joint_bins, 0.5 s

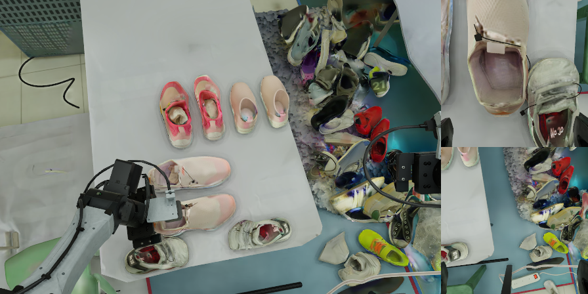R joints -12 77 98 -84 -6 -10, 276 -352 419, 47 0 -88, -1 -100 -1, 98. L joints -17 91 53 -46 18 64, 255 179 162, 1 -33 -94, -99 -13 3, 90. Camera 98 32 1052, 35 -3 -93, -7 -100 0

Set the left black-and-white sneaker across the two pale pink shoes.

128 128 128 128 128 128 255 153 88 92 114 123 156 250
